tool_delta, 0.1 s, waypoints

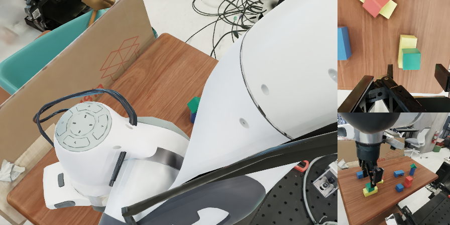R -102 748 223, 0 100 0, 85 0 -53, 64. Camera 836, 0 86 51, 100 0 0

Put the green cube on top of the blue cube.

R502500499499500501499
